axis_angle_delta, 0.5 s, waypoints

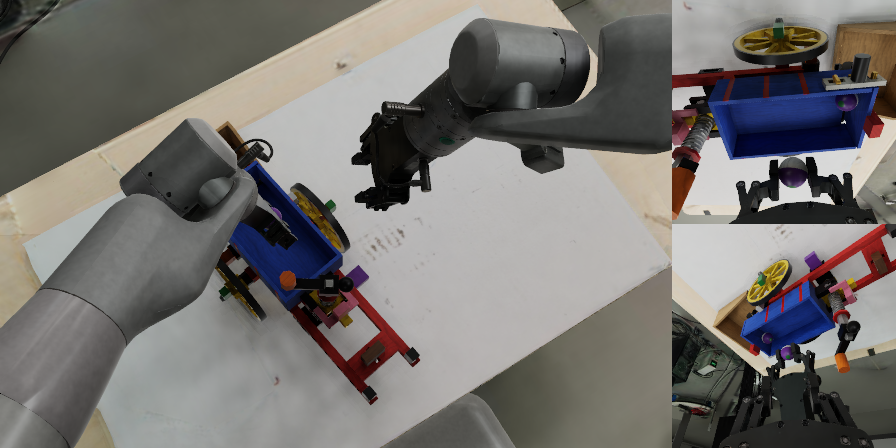R 419 -111 321, 23 30 -93, -89 44 -7, 34. L 472 -15 198, 3 -26 -97, 99 16 -1, 26. Camera 189 64 1038, 27 -16 -95, -51 -86 0

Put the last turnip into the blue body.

right position: 0.0 0.0 0.0; gripper: 3.3
left position: 0.4 -0.6 -2.4; rotation: -0.71 0.11 0.69 0.7; gripper: 1.4
